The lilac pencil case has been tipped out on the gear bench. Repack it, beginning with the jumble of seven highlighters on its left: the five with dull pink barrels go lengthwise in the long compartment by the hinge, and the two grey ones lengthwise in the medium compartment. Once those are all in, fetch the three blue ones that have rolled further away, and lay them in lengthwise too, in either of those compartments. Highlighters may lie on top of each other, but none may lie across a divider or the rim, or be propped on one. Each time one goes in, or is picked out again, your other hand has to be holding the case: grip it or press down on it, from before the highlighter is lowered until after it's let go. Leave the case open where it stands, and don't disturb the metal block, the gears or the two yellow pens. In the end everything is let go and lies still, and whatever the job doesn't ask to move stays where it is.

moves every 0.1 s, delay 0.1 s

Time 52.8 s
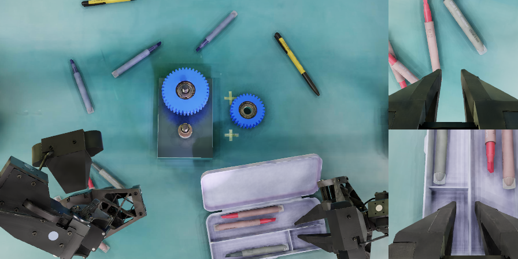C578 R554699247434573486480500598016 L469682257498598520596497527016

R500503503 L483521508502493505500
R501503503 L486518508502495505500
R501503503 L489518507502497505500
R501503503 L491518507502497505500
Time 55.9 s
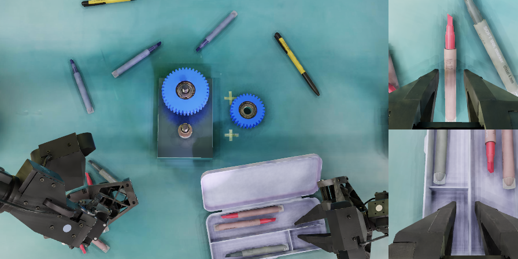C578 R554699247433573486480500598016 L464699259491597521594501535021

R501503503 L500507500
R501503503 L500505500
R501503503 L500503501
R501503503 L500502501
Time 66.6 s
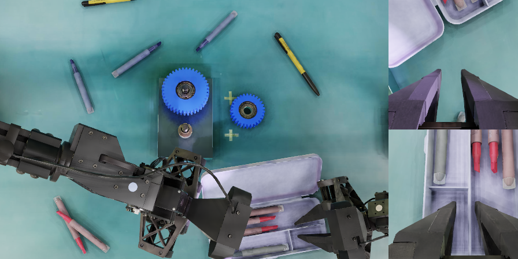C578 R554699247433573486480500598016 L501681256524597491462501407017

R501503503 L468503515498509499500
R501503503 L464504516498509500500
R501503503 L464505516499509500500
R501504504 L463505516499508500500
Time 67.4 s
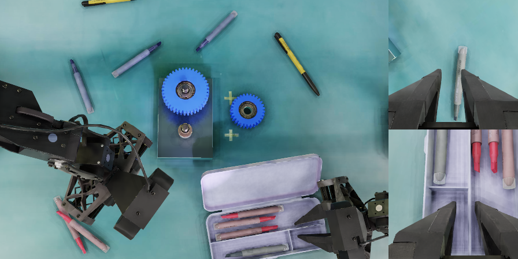C578 R554699247433573486480500598016 L478681264524596483441500419017

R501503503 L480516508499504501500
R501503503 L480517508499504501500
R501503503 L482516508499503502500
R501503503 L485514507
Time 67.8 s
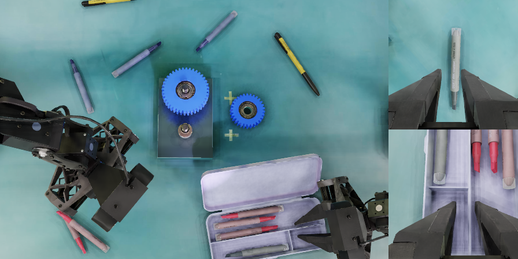C578 R554699247433573486480500598016 L473684266524595481436500423017

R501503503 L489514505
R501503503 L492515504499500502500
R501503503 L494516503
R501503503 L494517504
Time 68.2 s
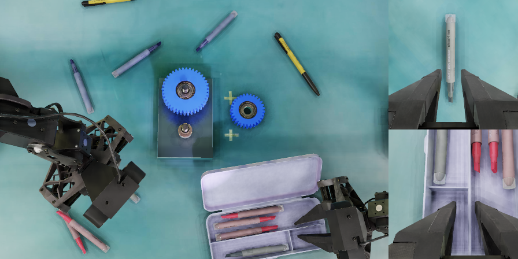C578 R554699247433573486480500598016 L471685267524595480435500424017

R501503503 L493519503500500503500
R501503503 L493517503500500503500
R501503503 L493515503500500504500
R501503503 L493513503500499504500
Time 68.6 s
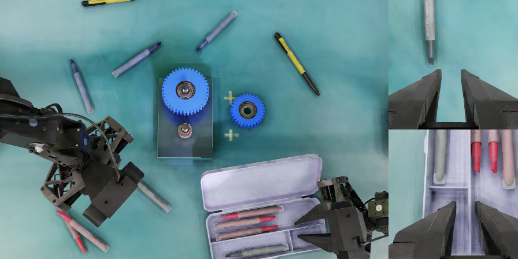C578 R554699247433573486480500598016 L471687267525595479435501424017

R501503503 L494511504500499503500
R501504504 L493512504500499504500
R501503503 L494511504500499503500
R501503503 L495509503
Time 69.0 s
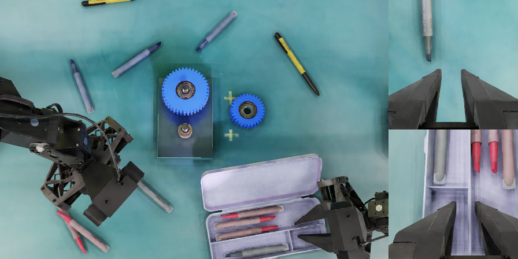C578 R554699247433573486480500598016 L470689267523595479435499424017

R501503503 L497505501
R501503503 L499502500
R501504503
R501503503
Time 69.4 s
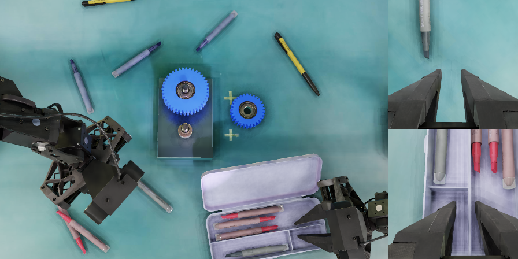C578 R554699247433573486480500598016 L470690268522595480435499424017

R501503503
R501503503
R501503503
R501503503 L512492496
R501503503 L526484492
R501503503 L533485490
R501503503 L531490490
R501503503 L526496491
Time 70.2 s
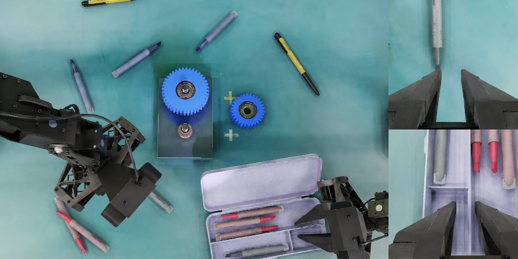C578 R554699247433573486480500598016 L477688266521596480436498424017

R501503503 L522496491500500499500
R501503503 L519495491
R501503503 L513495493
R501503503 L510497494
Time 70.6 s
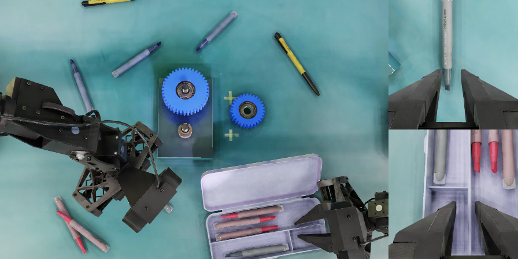C578 R554699247433573486480500598016 L482689265520596480436498423017

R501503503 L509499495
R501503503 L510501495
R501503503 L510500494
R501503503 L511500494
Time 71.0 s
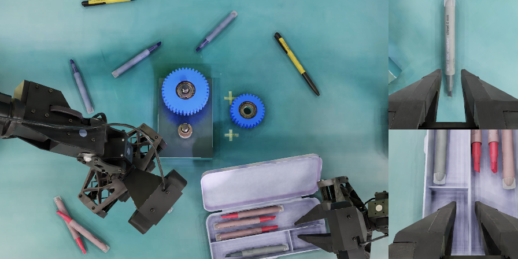C578 R554699247433573486480500598016 L484691265520596481436498423017

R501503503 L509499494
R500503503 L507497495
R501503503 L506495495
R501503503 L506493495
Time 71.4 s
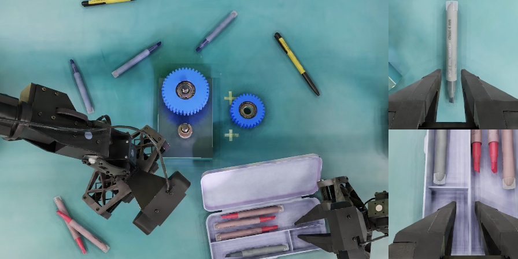C578 R554699247433573486480500598016 L485692264520596481436498423017

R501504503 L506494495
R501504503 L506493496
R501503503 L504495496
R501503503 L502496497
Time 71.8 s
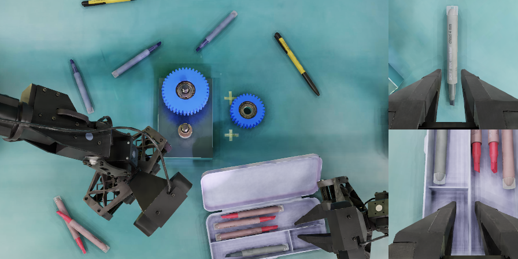C578 R554699247433573486480500598016 L486691264521596480436498423017

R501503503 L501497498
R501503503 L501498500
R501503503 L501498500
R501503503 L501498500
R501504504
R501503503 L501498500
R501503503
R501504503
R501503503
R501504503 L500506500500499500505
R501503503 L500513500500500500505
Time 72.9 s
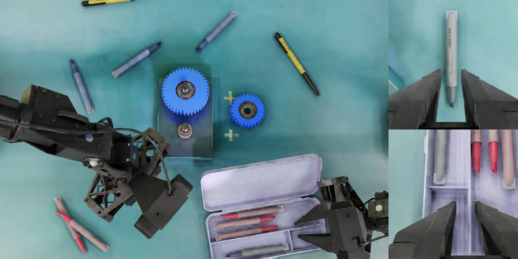C578 R554699247433573486480500598016 L486691263522595480436499423018

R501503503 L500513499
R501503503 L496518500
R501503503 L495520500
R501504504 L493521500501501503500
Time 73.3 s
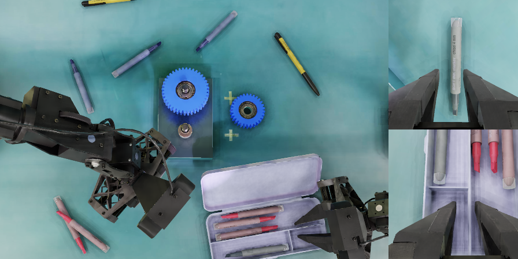C578 R554699247433573486480500598016 L488692263525595480436500423021

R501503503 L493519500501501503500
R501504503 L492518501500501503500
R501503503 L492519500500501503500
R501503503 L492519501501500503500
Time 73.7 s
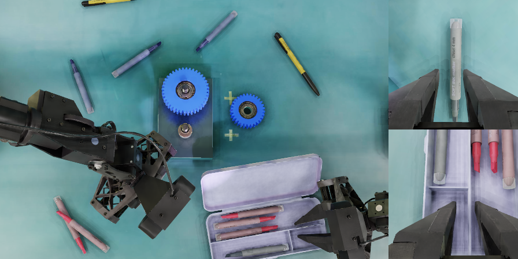C578 R554699247433573486480500598016 L488695262525595479436500423021

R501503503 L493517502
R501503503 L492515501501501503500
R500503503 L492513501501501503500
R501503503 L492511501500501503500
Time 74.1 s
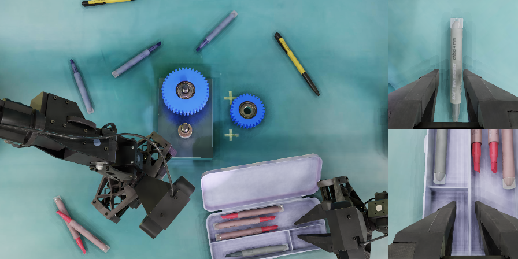C578 R554699247433573486480500598016 L488697263525595480436500423021

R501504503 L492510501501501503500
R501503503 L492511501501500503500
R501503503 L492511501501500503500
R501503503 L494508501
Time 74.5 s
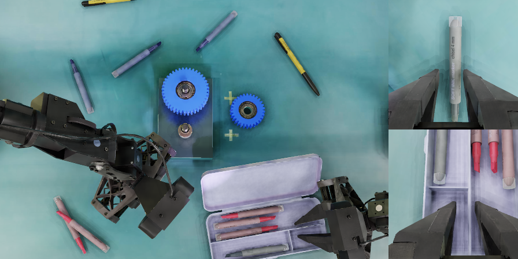C578 R554699247433573486480500598016 L487699263524595480436500423021

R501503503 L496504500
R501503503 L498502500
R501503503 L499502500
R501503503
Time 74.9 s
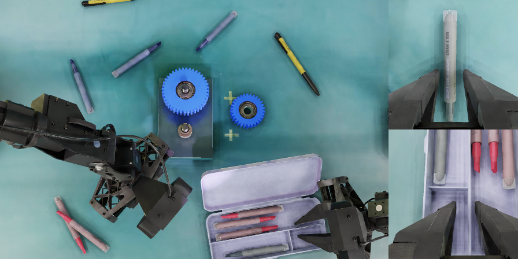C578 R554699247433573486480500598016 L486700263523595480436499423021

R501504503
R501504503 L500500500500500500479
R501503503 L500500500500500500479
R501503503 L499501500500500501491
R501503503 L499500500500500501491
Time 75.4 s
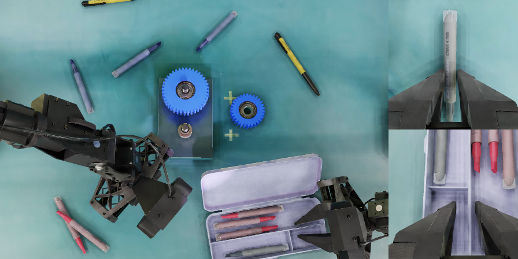C578 R554699247433573486480500598016 L486700263523595480436499423010

R501503503 L499500500500500501491
R501503503 L500487500
R501503503 L500475500
R501503503 L502464500
R501503503 L507455499499501496491
R501503503 L508465499499501496491
